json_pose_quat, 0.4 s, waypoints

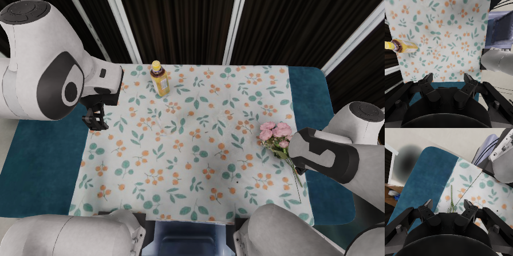R 238 -417 113, -19 -9 -98, -46 89 0, 85. L 329 244 308, -2 0 -100, -100 1 2, 85. Camera 76 -10 860, 36 2 -93, 4 -100 0
{"right": {"position": [0.238, -0.417, 0.113], "rotation": [0.103, 0.233, -0.967, 0.023], "gripper": 0.085}, "left": {"position": [0.329, 0.244, 0.308], "rotation": [0.006, 0.702, -0.712, -0.008], "gripper": 0.085}}

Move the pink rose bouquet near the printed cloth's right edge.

{"right": {"position": [0.230, -0.403, 0.150], "rotation": [0.088, 0.243, -0.966, 0.023]}}
